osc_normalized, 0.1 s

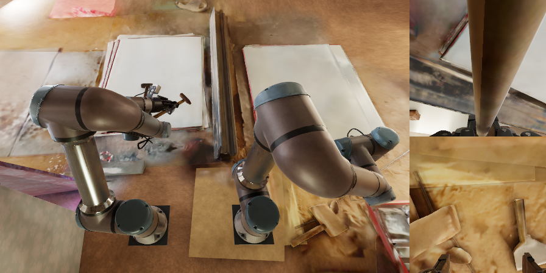R 168 -600 164, -12 3 -99, 99 -6 -12, 83. L 590 134 184, 49 -64 -60, 79 61 0, 19. Camera -133 -41 1069, 51 2 -86, -1 -100 -2

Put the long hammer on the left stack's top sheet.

[-0.072, -0.051, -0.133, -0.008, 0.008, 0.006, -0.89, 0.092, 0.143, -0.028, 0.000, 0.001, 0.097, 0.99]
